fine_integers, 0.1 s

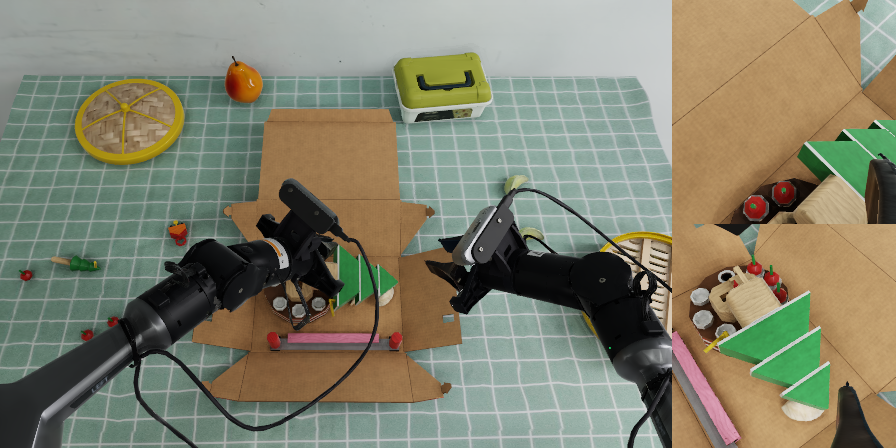R 301 -154 196, 46 63 -62, 81 -59 0, 35. L 321 7 187, 49 -51 -71, -72 -70 0, 4. Camera 0 -3 851, 47 0 -88, 0 -100 0
30068,-15380,19612,-22457,-11415,-10802,3531,32071,674,18702,24487,-10318,10058,401

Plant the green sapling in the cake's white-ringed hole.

30071,-15383,19629,-22458,-11418,-10813,3504,32298,3813,17610,25193,-11598,9256,200
